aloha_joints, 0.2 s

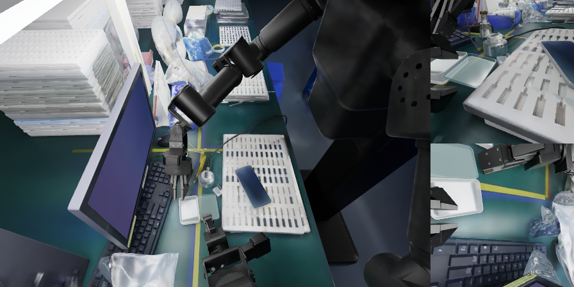R joints -45 -7 65 -70 -9 32 41, 450 151 64, 5 68 -73, 100 -3 3, 18. L joints -9 47 -15 -75 -85 -67 12, 355 233 38, 25 -80 -54, -17 52 -84, 37. Camera 334 431 681, -1 -62 -78, -100 3 -1
[-0.149, 0.815, -0.256, -1.313, -1.476, -1.169, 0.207, 0.35, -0.786, -0.121, 1.127, -1.223, -0.158, 0.557, 0.718, 0.16]

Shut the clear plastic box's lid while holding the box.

[-0.153, 0.812, -0.259, -1.308, -1.481, -1.168, 0.212, 0.34, -0.839, -0.116, 1.201, -1.159, -0.216, 0.494, 0.711, 0.15]
